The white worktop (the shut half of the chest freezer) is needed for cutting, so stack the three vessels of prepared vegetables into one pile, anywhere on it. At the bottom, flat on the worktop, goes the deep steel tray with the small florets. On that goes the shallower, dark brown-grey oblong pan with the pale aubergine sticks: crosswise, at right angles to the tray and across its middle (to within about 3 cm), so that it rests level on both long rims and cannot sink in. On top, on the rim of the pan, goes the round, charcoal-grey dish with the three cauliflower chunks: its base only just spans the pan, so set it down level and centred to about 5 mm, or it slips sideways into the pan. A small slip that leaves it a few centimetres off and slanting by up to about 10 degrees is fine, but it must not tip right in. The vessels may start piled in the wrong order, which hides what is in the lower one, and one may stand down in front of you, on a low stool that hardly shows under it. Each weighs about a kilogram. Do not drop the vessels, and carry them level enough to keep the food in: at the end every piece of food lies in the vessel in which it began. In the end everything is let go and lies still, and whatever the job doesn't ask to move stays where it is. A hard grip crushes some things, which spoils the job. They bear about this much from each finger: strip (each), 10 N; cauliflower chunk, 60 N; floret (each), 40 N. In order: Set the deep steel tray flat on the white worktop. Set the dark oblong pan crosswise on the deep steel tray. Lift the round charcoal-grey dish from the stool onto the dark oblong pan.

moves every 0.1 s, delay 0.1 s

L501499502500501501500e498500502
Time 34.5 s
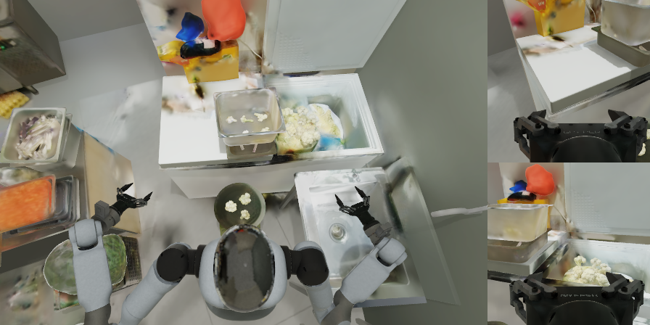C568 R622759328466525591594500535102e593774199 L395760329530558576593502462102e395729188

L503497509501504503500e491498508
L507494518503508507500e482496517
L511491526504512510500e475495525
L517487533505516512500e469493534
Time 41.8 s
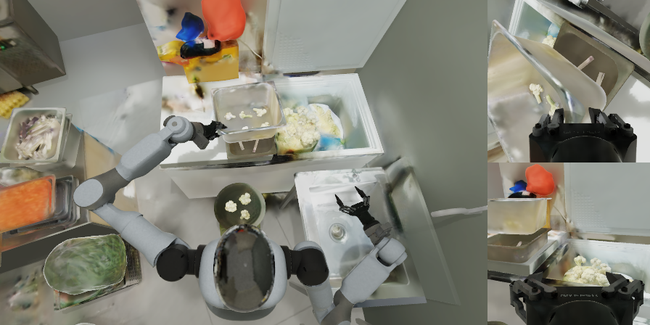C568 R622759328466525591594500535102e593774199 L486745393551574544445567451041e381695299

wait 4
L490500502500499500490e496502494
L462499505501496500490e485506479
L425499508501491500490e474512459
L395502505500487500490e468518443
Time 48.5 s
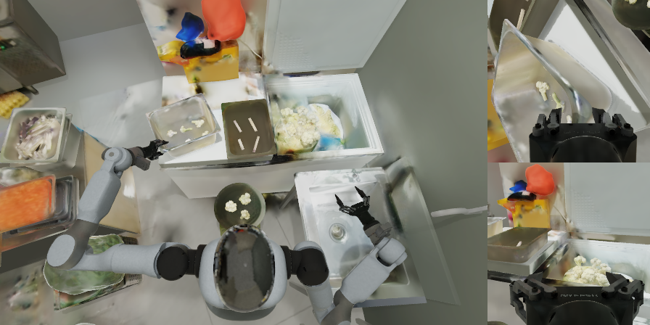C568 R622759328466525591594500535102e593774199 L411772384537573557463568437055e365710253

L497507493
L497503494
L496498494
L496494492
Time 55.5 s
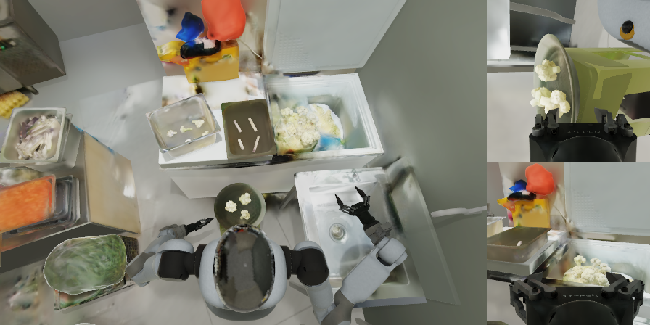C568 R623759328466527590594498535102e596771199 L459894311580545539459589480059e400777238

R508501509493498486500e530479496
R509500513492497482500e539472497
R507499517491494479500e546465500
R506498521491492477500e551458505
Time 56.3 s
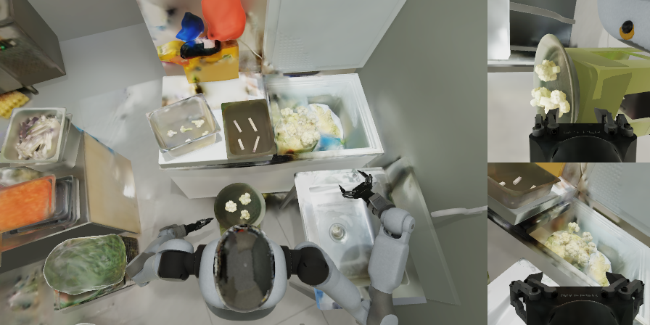C568 R626759348482563575565450558102e632738209 L459894311580545539459589480059e400777238

R468501543495481472500e545443547
R455504544497479474500e538446555
R444508543498477476500e530451562
R433514538499476479500e522457567
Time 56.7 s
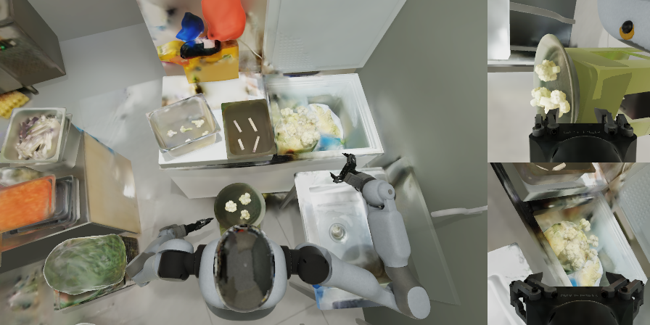C568 R608760366486571569524435572102e646718232 L459894311580545539459589480059e400777238

R425517533500475482500e514464569
R419521525500474485500e507472570
R416522517501475488500e501480568
R418523509502477491500e495485562
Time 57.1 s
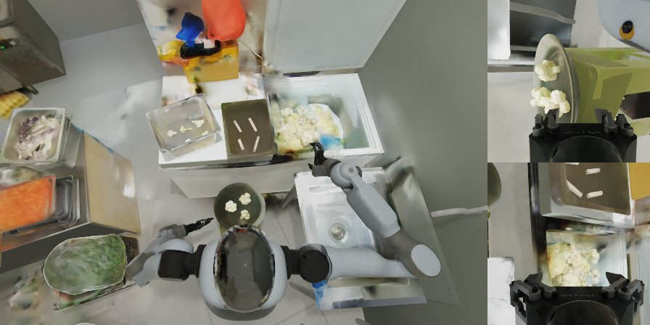C568 R576768376478573565484432571102e649707258 L459894311580545539459589480059e400777238

R423523501501478493500e492490556
R431521496500481495500e490495548
R443516494501485497500e490498539
R457511494501489499500e492500527
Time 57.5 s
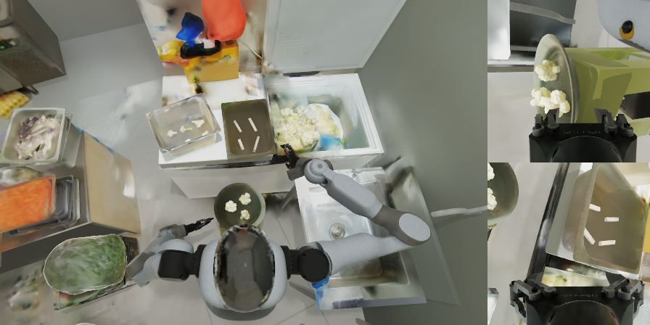C568 R552774375468574560464432564102e646704274 L459894311580545539459589480059e400777238

R475507495500493500500e495501515
R490503497500497500500e498500506
R497500500
hold
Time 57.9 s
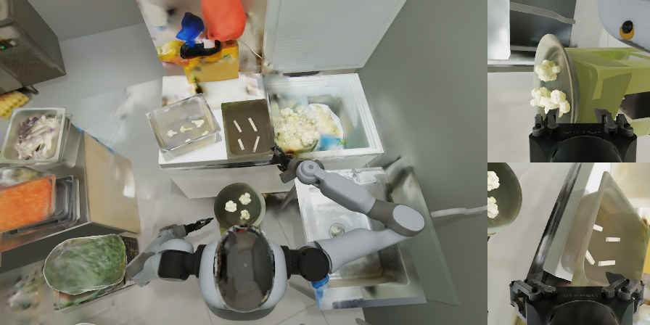C568 R546776374465574558461432562102e645704280 L459894311580545539459589480059e400777238

hold
hold
hold
R499502502500500500461
R498505505500500500461
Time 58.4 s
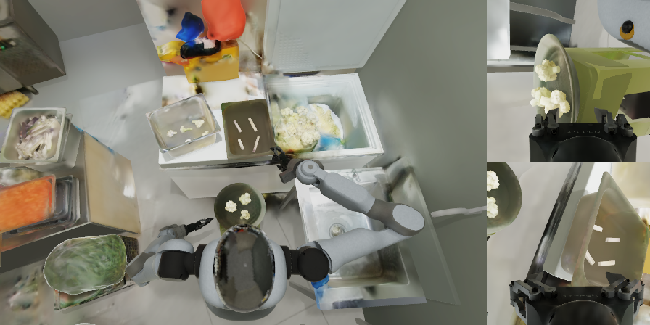C568 R545776374464573558461432562082e644704282 L459894311580545539459589480059e400777238

R496512510500500500471
R495518514500500499490
R493522517
R492524518
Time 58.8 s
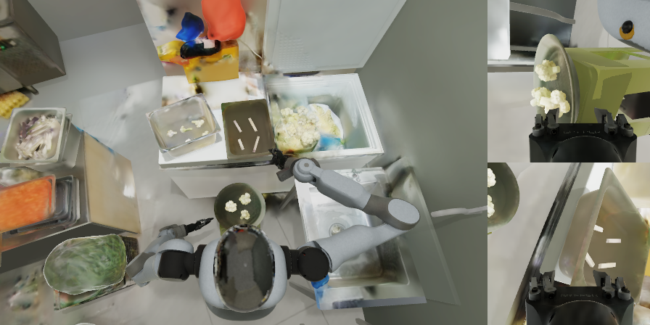C568 R542782379464573558460432561063e642705287 L459894311580545539459589480059e400777238

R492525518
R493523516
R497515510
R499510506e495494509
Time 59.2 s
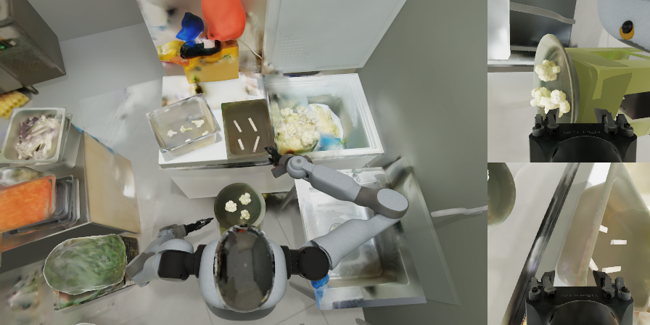C568 R539789385465574558460432562063e638707294 L459894311580545539459589480059e400777238

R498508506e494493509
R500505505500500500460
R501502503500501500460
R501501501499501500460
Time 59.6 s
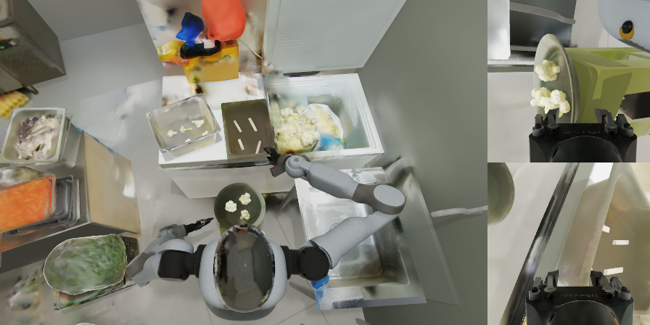C568 R538791386465573558460432562039e636706297 L459894311580545539459589480059e400777238

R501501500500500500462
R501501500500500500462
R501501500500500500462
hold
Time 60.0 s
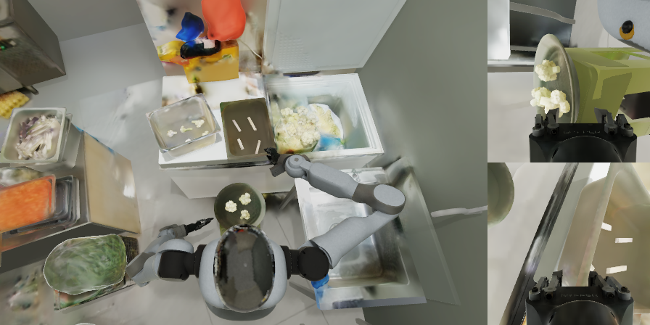C568 R538791387465573558460432562038e636705297 L459894311580545539459589480059e400777238

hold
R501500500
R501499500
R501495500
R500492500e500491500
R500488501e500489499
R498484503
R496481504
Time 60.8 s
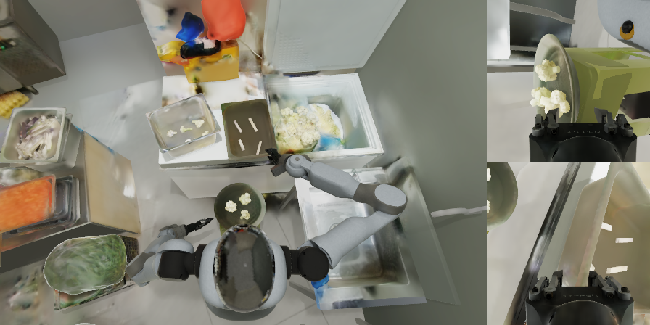C568 R540791385466575556460434564038e636703296 L459894311580545539459589480059e400777238

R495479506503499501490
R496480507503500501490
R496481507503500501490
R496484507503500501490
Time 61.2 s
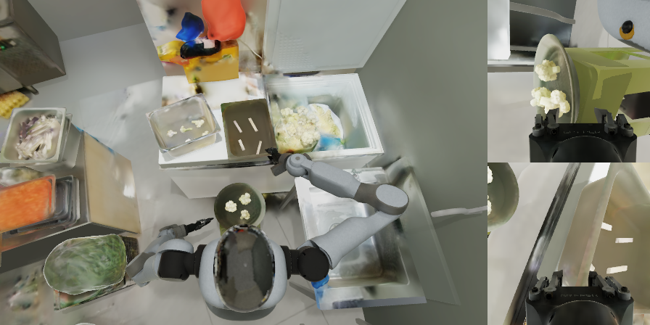C568 R540788385466576556460435564038e636702296 L459894311580545539459589480059e400777238

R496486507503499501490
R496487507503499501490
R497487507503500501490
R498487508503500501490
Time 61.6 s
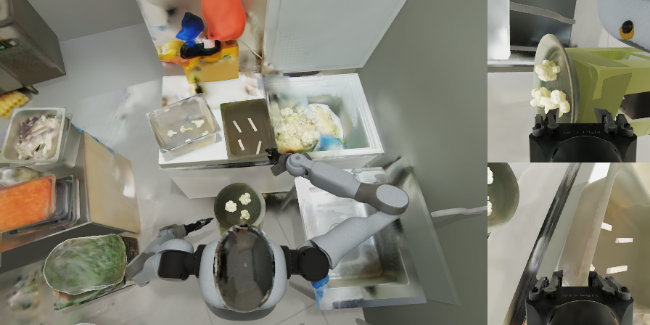C568 R539788385466575556460434564038e636702296 L459894311580545539459589480059e400777238

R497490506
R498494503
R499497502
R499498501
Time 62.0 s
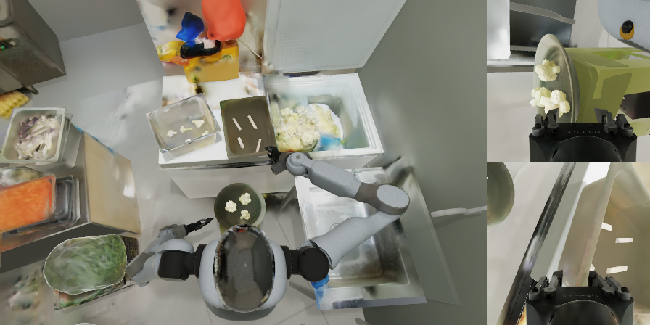C568 R539785386465574557460433562038e636701296 L459894311580545539459589480059e400777238

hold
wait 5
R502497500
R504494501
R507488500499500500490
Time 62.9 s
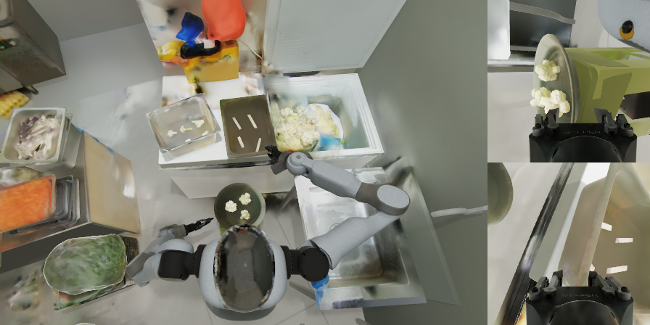C568 R539784387465574558460432562038e637701295 L459894311580545539459589480059e400777238

R508483500
R509475502498500500490
R508469502
R506464503
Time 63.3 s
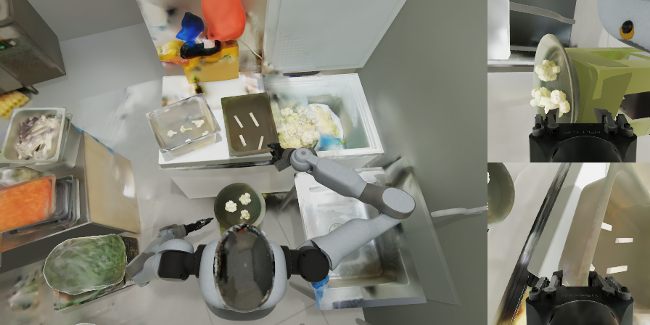C568 R542773387465575555459434563038e638697292 L459894311580545539459589480059e400777238

R504462503
R498462502499500500490
R494463502499499500490
R488464502
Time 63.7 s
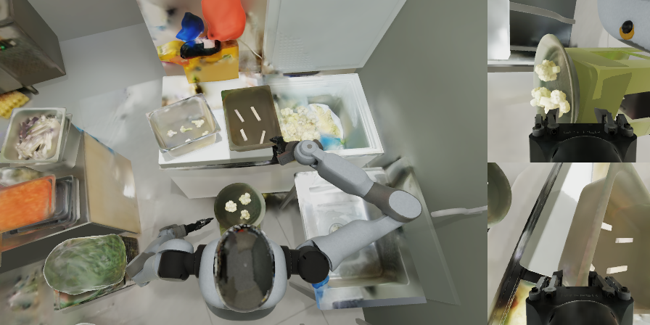C568 R541760387465576555459435564038e638693291 L459894311580546539459589480059e400777238

R485466502501498500490
R479472503500497500490
R475476503500497500490
R470483503500497500490
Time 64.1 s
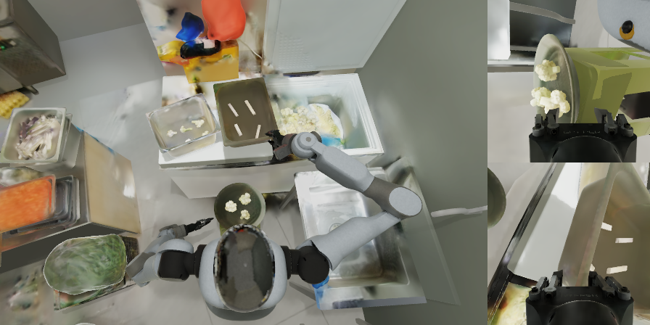C568 R533748388462575554457434562038e633688296 L459894311580546539459589480059e400777238

R468487504500497500490
R466494505499496500490
R466497506499496500490
R480500504
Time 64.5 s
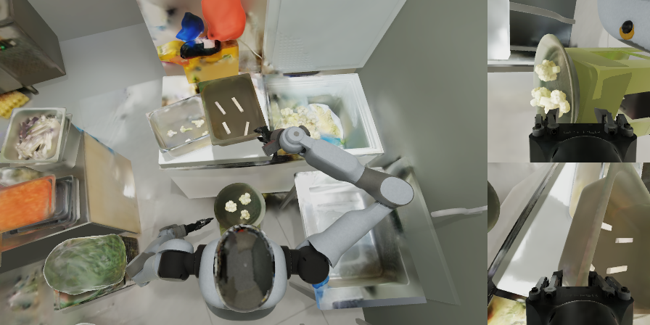C568 R518743389459575551453434559038e625684305 L459894311580546539459589480059e400777238

R479502504499498500490
R472503506499497500490
R476502503
R476502503499497500490
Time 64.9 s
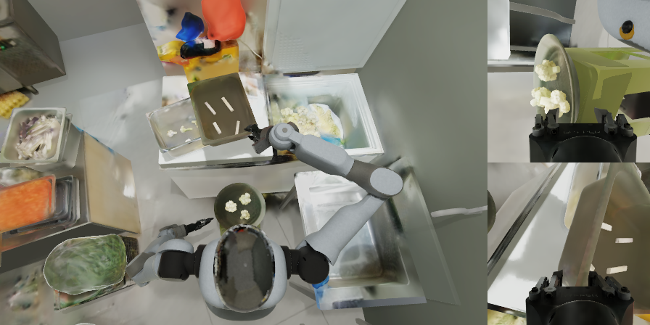C568 R509744390457576550450435557038e619682311 L459894311580546539459589480059e400777238

R472503507500498500490
R477503504
R477503503499497500490
R472503506499497500490
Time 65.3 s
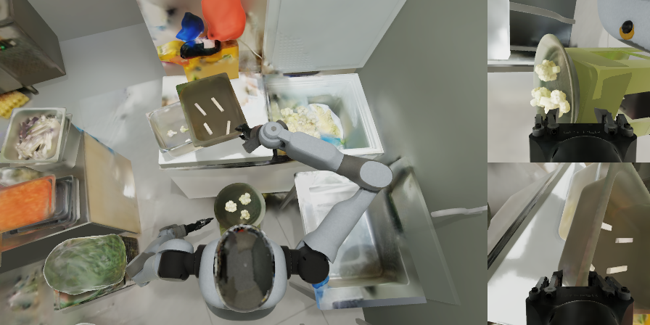C568 R499744391456575549448434555038e612682316 L459894311580546539459589480059e400777238

R477502504
R476503503499498501490
R471503506499498500490
R477503503
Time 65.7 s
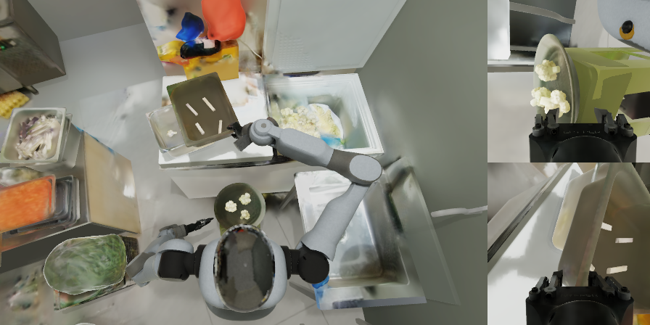C568 R487745393454576547446434553037e604681321 L459894311580546539459589480059e400777238

R477503502499498500490
R473505504499498501490
R477504502
R480504501499498500490
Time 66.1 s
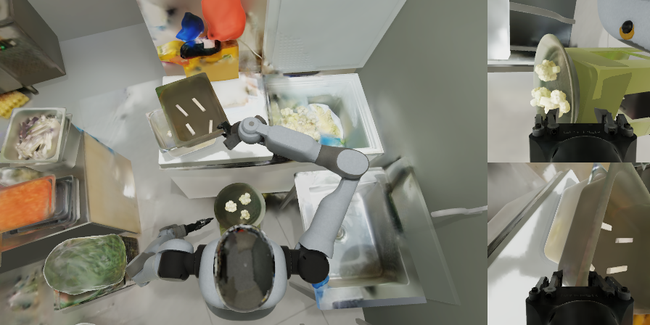C568 R477745392452575544444434551037e596681326 L459894311580546539459589480059e400777238

R482504503
R481504501499499500490
R488504501
R491503502
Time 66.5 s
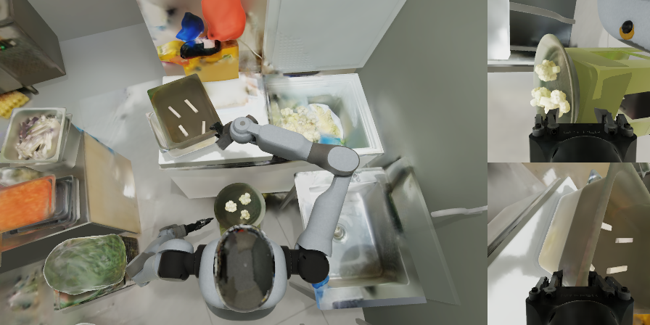C568 R470746393451576544443435550037e590682328 L459894311580546539459589480059e400777238

R491503502500500500490
R491503501
R493502501
R495502502
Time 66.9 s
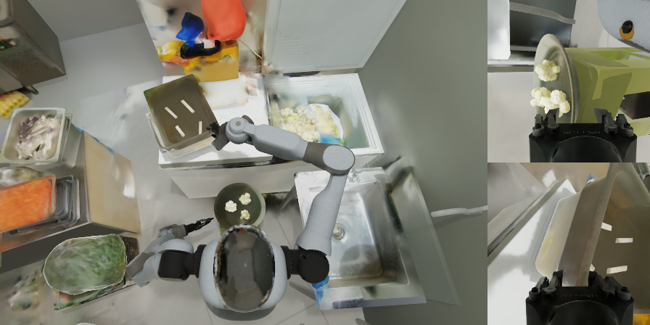C568 R466747393451576543443435549037e587682329 L459894311580546539459589480059e400777238

R497502502499500500490
R497502502
R497503502
R496503501
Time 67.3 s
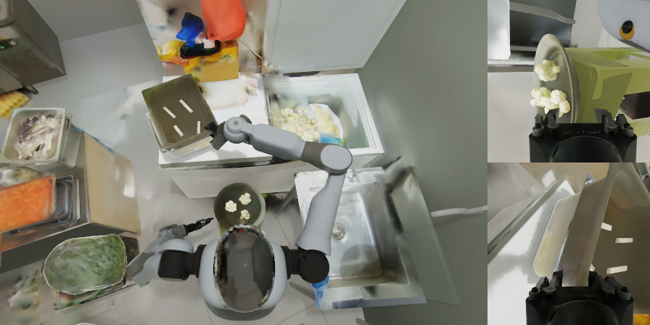C568 R464747393451576543442434549037e585682330 L459894311580546539459589480059e400777238

R498503500
R500502500
R501502501
R501503501
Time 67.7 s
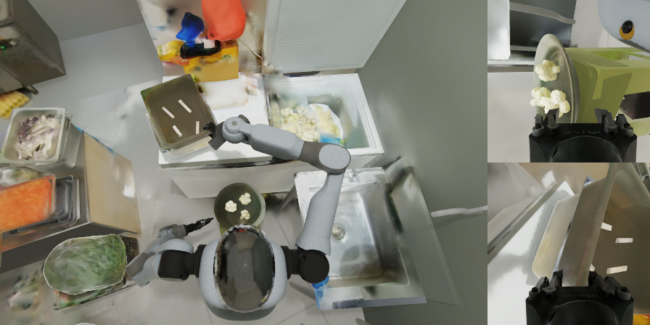C568 R463747393451576543443435549037e584682330 L459894311580546539459589480059e400777238

R501503501
R501502500
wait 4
R500504500
R500507500
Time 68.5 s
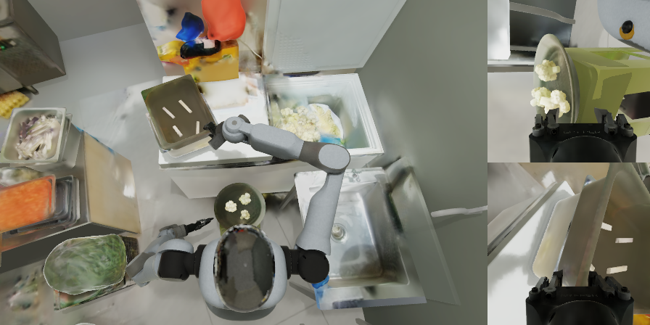C568 R464748393451576543443435550037e584682330 L459894311580546539459589480059e400777238

R500506500
R500506500
R499506500
R500507500
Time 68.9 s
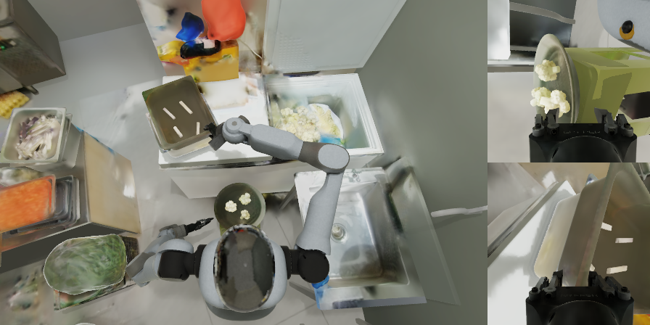C568 R464750393451576543443435550037e584684331 L459894311580546539459589480059e400777238

R500506499
R499505499
R499505500
R500505500
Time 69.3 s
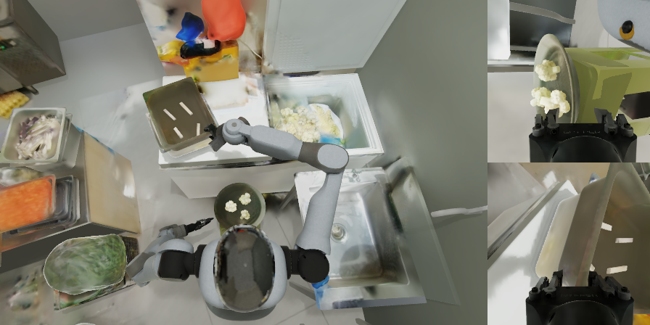C568 R463752393451576543443435550037e584684331 L459894311580546539459589480059e400777238

R500503500
hold
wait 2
R500501500500500500516
R500500499500500500516
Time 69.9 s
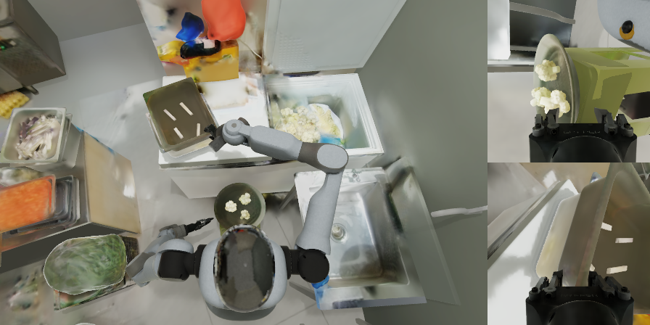C568 R463752393451576543443435550038e584685331 L459894311580546539459589480059e400777238

R500501499500500500514
R503506497
R505503495
R507499494
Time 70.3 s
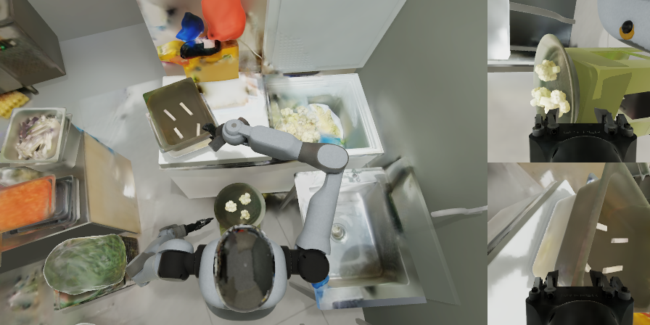C568 R463751393451575543443434550053e585684330 L459894311580546539459589480059e400777238

R510488491
R512481488
R515477486
R518478484
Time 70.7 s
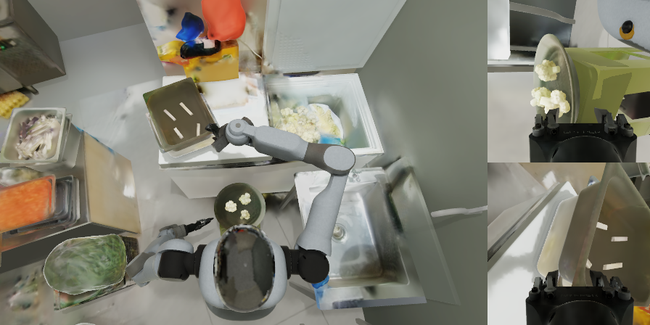C568 R469744389451576543443435550053e591681327 L459894311580546539459589480059e400777238

R524483482500500499500
R528488480
R522493482500499499500
R523495482501499499500
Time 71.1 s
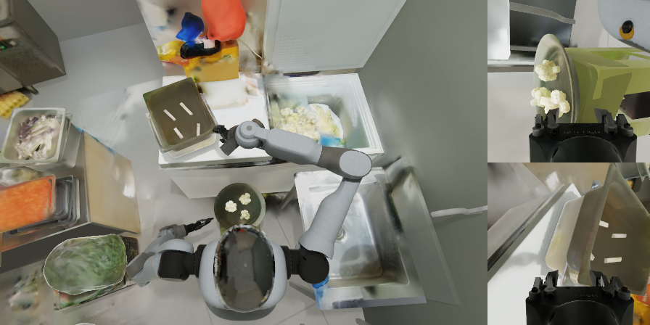C568 R480739382452576544442435549053e601678321 L459894311580546539459589480059e400777238

R527496480501500498500
R531496480
R530497480500500499489
R531499480500501499489
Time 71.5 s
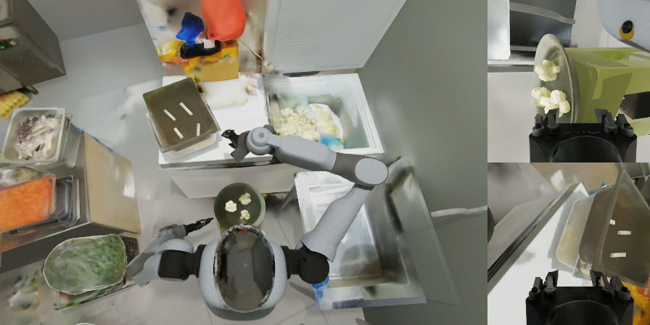C568 R490737376453576545442435549050e610677315 L459894311580546539459589480059e400777238

R530499479500501499492
R530500478
R531501479500501499500e526499473
R530502479499502499500e524499473
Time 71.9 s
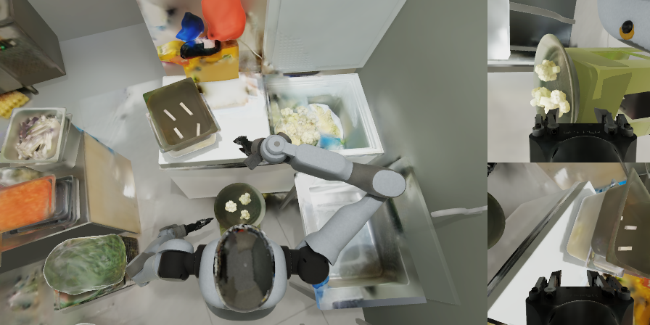C568 R503737369455576546442436550042e622678306 L459894311580546539459589480059e400777238

R529503478
R530504477499502501500
R528505478498502501500
R527506478497503501500
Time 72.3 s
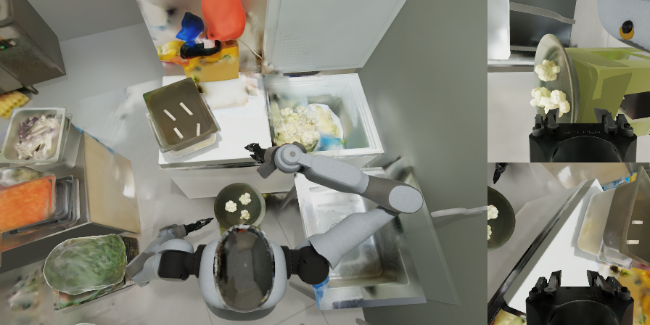C568 R515737361456577547444436552042e632681295 L459894311580546539459589480059e400777238

R527506477497503502500
R524505480498503502500
R523506479497503502500
R525508476496503503500
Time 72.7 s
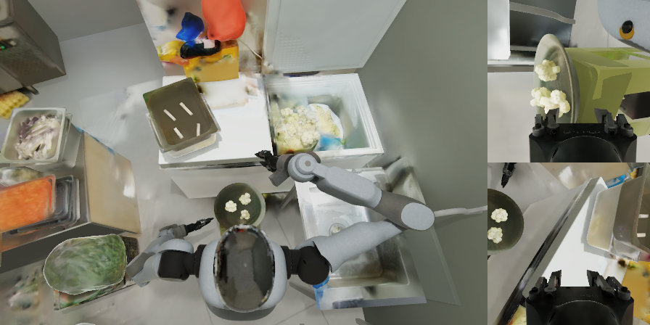C568 R527739352456577546449436558042e641687281 L459894311580546539459589480059e400777238

R519506481497503503500
R518507480496503505500
R522509476495504506500
R516507484496503504500
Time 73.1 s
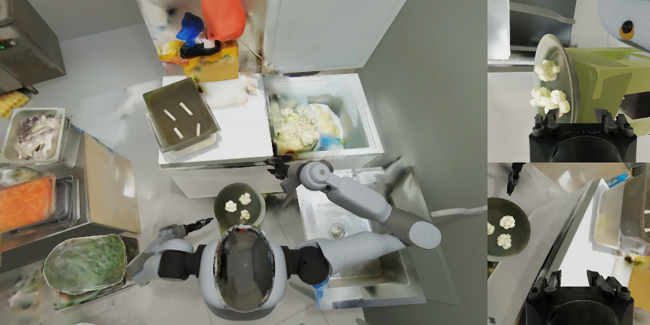C568 R535741345453576545457436563042e647696268 L459894311580546539459589480059e400777238

R512507484496503505500
R516508479494504508500
R518510477493505511500
R516510479493506512500
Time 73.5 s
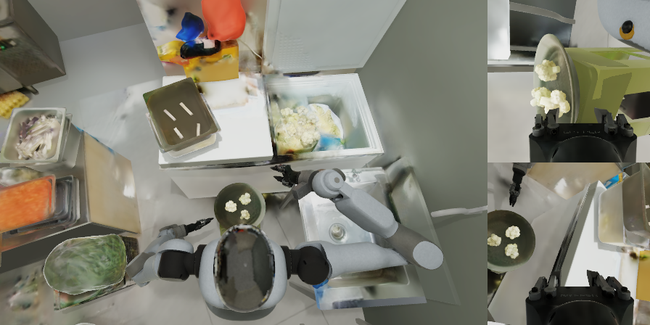C568 R541744338447574542467436569042e649705254 L459894311580546539459589480059e400777238

R514510480493506513500
R512509480493506515500
R512508482493506516500
R511508484493506516500
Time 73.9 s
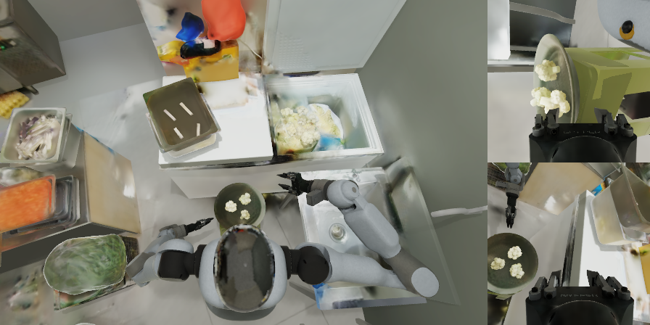C568 R546746331437566541486438577042e648717233 L459894311580546539459589480059e400777238

R511508486493506517500
R511509487493506518500
R512512487494507518500
R511514486495507518500
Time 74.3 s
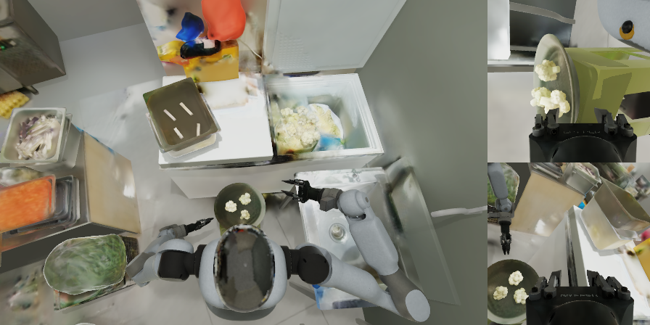C568 R551750325424550542509445583042e639726212 L459894311580546539459589480059e400777238

R510519484494508518500
R509523483494509517500
R507527482494510516500e465509458
R506531483493511515500e464506461
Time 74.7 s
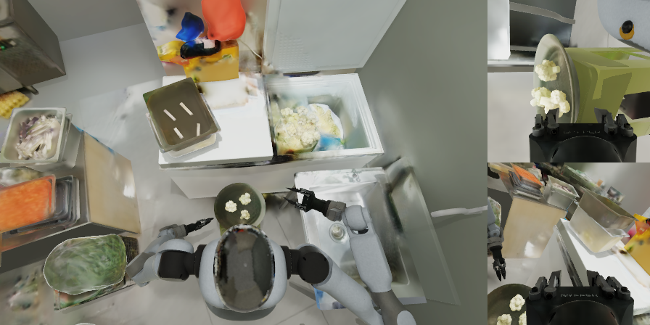C568 R554758319420537547529454584042e628729196 L459894311580546539459589480059e400777238

R503533485493513514500
R501535487492513513500
R499521491495508508500
R499522493495509507500
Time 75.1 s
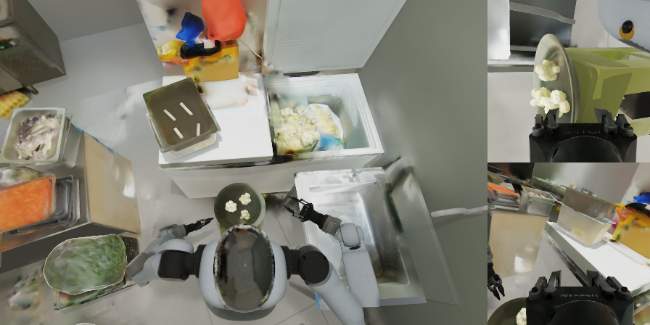C568 R555769314423529557548468581042e616731184 L459894311580546539459589480059e400777238

R498529494493512509500
R495534494491514510500
R495533496492515509500
R494532497491515509500
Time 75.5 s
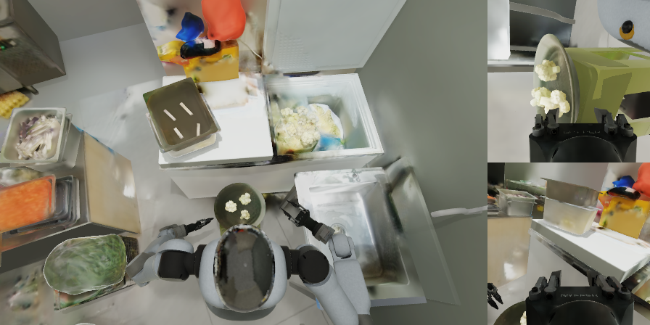C568 R554781313433526569567481572042e607731178 L459894311580546539459589480059e400777238

R494532498491515509500
R492531500491515508500
R492532501491516508500e477507492
R490530502491516507500e476509493
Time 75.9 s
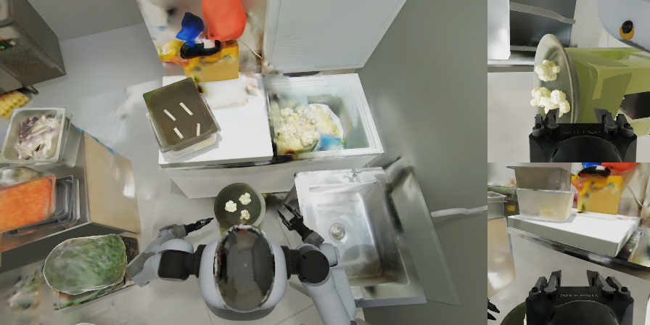C568 R552795314447530580583497556042e596734173 L459894311580546539459589480059e400777238

R489531501490515507500
R488527503491514507500
R490524503492513505500
R492517502495509504500
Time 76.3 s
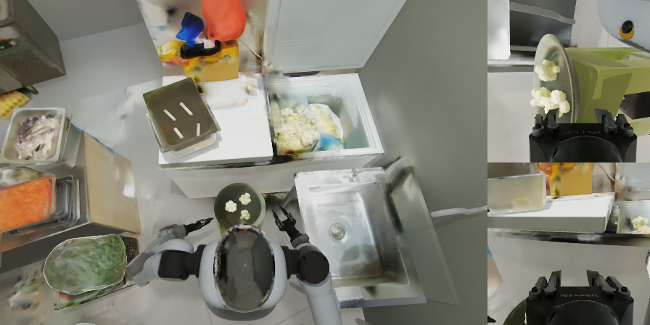C568 R549807315462538585593510537042e587738171 L459894311580546539459589480059e400777238

R492514501496507503500e501504502
R493514501495507502500e507503503
R490512499496505503500
R493508500497504502500
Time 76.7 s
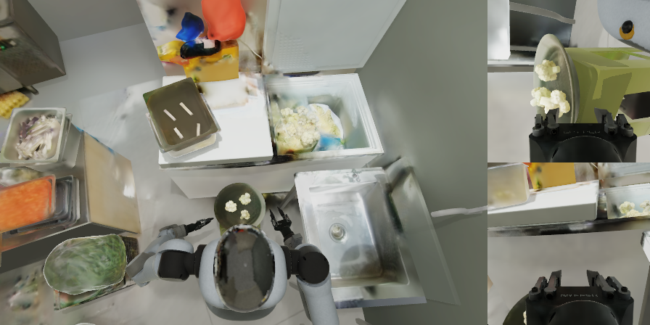C568 R547812316470541586595515526042e585740171 L459894311580546539459589480059e400777238

R495508500497503502500e506503503
R496505501498502501500e513502504
R495505500499501501500
R496505500498502501500
